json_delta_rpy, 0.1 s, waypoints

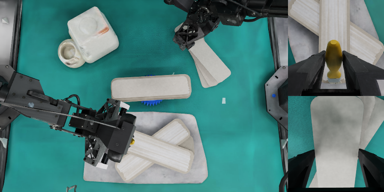R 187 -153 50, -1 -2 -100, 63 -78 1, 55. L -135 43 171, -21 -58 -79, -94 33 1, 20. Camera -153 3 811, 20 0 -98, 1 -100 0

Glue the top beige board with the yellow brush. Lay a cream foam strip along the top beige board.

{"right": {"position": {"x": 1.0, "y": -0.9, "z": 0.1}, "rotation": {"roll": 0.3, "pitch": -0.2, "yaw": -0.5}, "grip": 0.73}, "left": {"position": {"x": -1.7, "y": -4.2, "z": 0.5}, "rotation": {"roll": 0.3, "pitch": 0.0, "yaw": 0.0}, "grip": 0.24}}
